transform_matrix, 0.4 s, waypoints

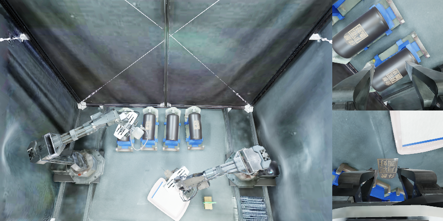R -52 -28 106, 28 30 -91, -70 71 2, 35. L 163 184 240, 8 -19 -98, -83 54 -17, 47. Camera -227 -1 1260, 45 0 -89, 2 -100 1
right matrix: -0.657 -0.700 0.280 -0.052 -0.634 0.714 0.298 -0.028 -0.408 0.019 -0.913 0.106; gripper: 0.035
left matrix: -0.559 -0.826 0.080 0.163 -0.822 0.538 -0.189 0.184 0.113 -0.171 -0.979 0.240; gripper: 0.047

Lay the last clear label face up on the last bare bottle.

right matrix: -0.808 -0.378 0.453 0.078 -0.310 0.925 0.220 -0.036 -0.502 0.038 -0.864 0.166; gripper: 0.031
left matrix: -0.037 -0.983 0.182 0.132 -0.940 -0.028 -0.339 0.233 0.338 -0.184 -0.923 0.260; gripper: 0.048
